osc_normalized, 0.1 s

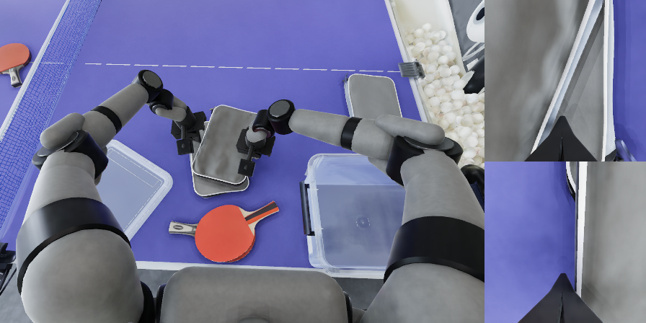R 409 -15 48, -2 -8 -100, 26 96 -8, 0. L 460 175 51, -7 -24 -97, -10 97 -24, 0. Camera 49 12 775, 42 2 -91, 4 -100 0

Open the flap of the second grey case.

[-0.002, 0.014, 0.007, 0.003, 0.000, 0.000, 1.00, 0.000, 0.002, 0.001, 0.000, 0.000, 0.000, 1.00]
